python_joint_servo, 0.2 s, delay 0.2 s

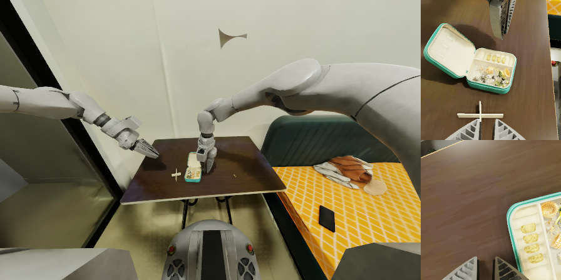R joints 37 -1 -134 -66 25 20 57, 387 30 60, 2 1 -100, 30 95 2, 12. L joints -66 70 157 -85 -57 -2 -65, 363 293 193, 11 -60 -79, -98 -17 0, 10. Base. Camera -120 22 580, 85 -2 -52, -2 -100 1
right.servo_j([0.646, -0.012, -2.342, -1.150, 0.431, 0.357, 0.998])
right.gripper.move(0.012)
left.servo_j([-1.155, 1.214, 2.740, -1.491, -1.001, -0.042, -1.139])
left.gripper.move(0.010)
base.move(0.000, 0.000, 0.000)

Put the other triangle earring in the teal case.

right.servo_j([0.647, -0.127, -2.385, -1.051, -0.015, 0.915, 0.746])
left.gripper.move(0.011)
